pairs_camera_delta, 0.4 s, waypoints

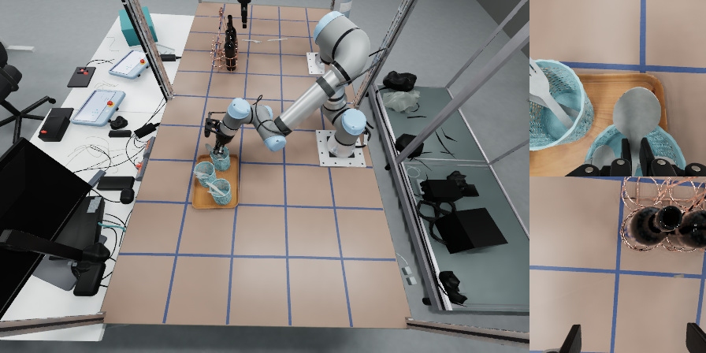R -116 -869 1282, -7 45 89, -5 -89 45, 88. L -234 -122 1081, -46 45 77, -3 -87 49, 12. Camera 1026, 4 -49 -87

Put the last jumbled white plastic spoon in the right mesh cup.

L: position x=+6 y=+12 z=+25 rotation rx=+0.1 ry=+0.2 rz=+0.0 grip=-12
